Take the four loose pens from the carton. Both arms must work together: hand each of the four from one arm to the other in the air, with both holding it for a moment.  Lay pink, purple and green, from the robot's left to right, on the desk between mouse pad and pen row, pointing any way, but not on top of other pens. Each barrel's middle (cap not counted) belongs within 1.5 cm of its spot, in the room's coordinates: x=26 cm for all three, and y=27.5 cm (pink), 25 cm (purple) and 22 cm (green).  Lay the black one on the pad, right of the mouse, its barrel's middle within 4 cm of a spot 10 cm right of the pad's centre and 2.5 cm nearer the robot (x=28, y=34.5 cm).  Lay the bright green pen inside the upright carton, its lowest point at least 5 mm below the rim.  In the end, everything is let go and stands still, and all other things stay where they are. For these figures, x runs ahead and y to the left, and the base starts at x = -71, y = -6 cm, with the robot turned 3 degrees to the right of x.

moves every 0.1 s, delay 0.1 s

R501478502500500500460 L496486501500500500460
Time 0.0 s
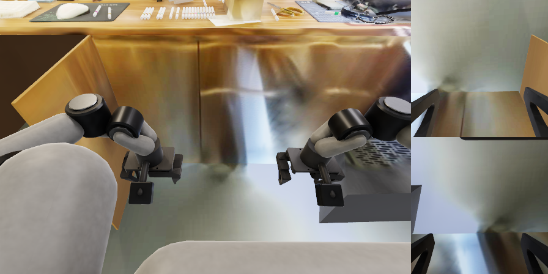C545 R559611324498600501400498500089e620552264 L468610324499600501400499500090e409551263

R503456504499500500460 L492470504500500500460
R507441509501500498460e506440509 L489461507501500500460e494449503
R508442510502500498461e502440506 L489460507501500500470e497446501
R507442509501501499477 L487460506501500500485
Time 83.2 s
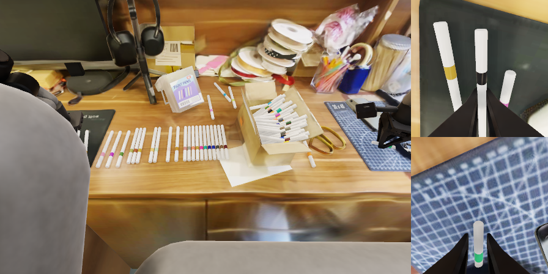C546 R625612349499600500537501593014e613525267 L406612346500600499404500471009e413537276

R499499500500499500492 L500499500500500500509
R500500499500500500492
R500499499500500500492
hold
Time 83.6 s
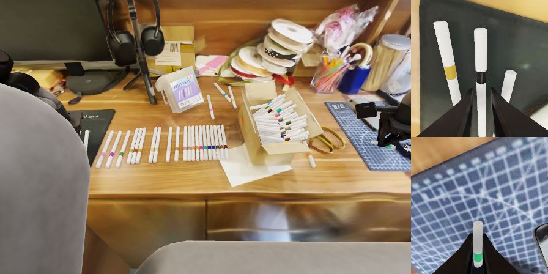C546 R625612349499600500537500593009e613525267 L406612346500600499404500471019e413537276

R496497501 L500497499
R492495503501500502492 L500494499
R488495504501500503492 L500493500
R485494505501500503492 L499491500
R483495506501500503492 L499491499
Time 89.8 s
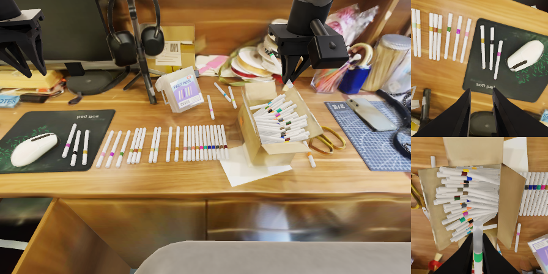C546 R540561344501600502400501495009e596509282 L417552340500600500404500471023e444494275

R501576493e511533508
R498562492499499501492e509528505
R496539493e506519503
R498516496e503508500
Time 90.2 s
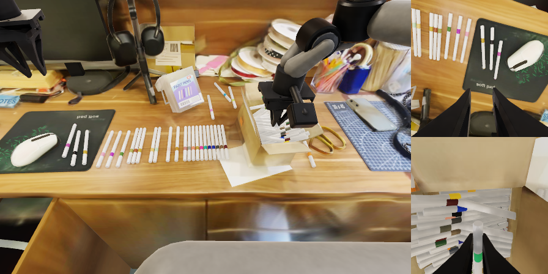C546 R540588342501600499400501495009e599520285 L417552340500600500404500471023e444494275

R499502499
hold
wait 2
R499499500501500501514
R500499500501500501511
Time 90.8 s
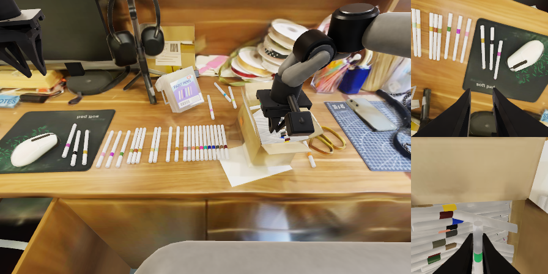C546 R540590341501600499400501495010e600522285 L417552340500600500404500471023e444494275

R500500500500500500509
hold
hold
hold
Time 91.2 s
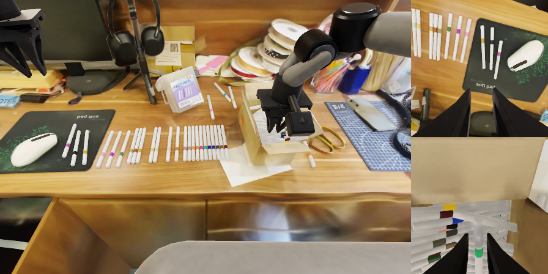C546 R540590341500600500400500495018e600521284 L417552340500600500404500471023e444494275

R501491500
R501482500
R500461500
R501446502
R502438503
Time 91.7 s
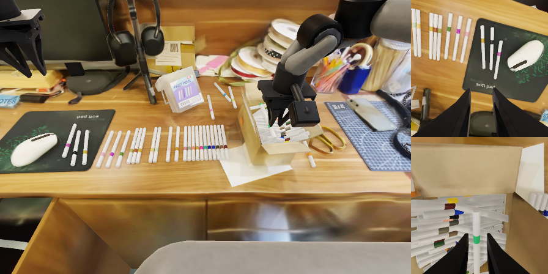C546 R539581340500600498400500494018e599517283 L417552340500600500404500471023e444494275

R503440502e485461487
R503465501e488472491
R499484502
R496499498
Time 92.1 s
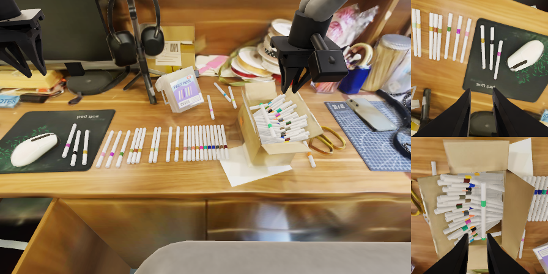C546 R541562342501600501400501496018e596506279 L417552340500600500404500471023e444494275

R498503498
R498501498
R498501498
R499500499
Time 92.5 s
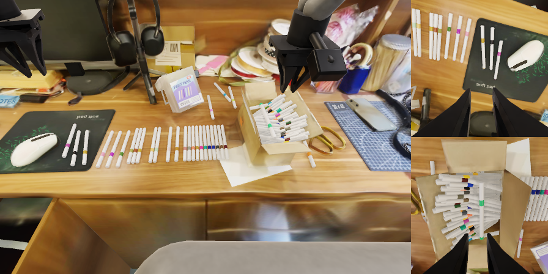C546 R541562342501600501400501495018e595506280 L417552340500600500404500471023e444494275

hold
hold
hold
hold
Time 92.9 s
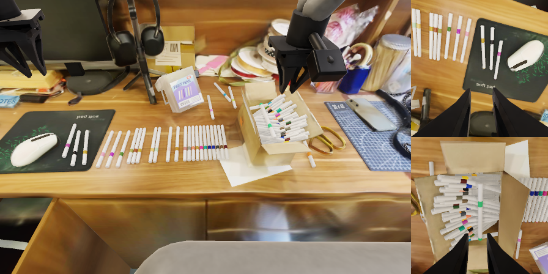C546 R540562341501600501400501495018e595506280 L417552340500600500404500471023e444494275

hold
hold
hold
hold
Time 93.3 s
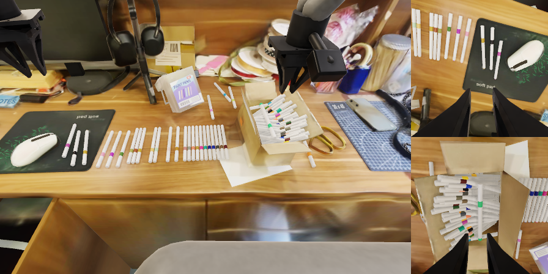C546 R540562341501600500400501495018e595506280 L417552340500600500404500471023e444494275

hold
hold
hold
hold
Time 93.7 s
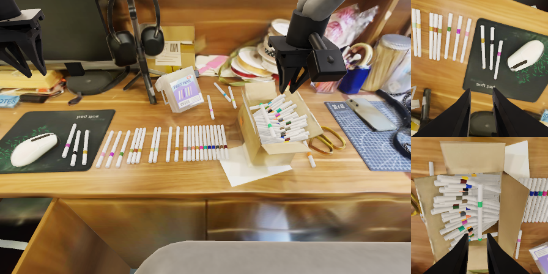C546 R540562341501600500400501495018e595506280 L417552340500600500404500471023e444494275

hold
hold
hold
hold
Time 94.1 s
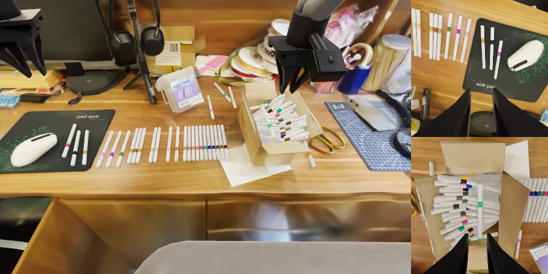C546 R540562341501600500400501495018e595506280 L417552340500600500404500471023e444494275

done
